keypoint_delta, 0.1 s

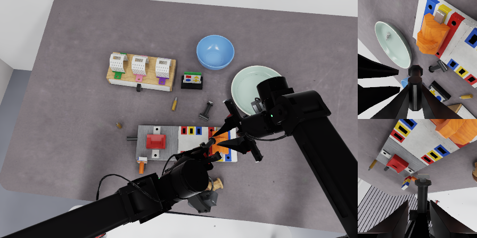R 106 603 140, -69 71 -11, 49 36 -79, 25. L 68 606 113, 52 62 59, -70 70 -12, 13. Camera 763, 0 95 31, 100 0 0

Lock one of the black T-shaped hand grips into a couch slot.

R525488503502501501496497507 L505493511496515479481538476
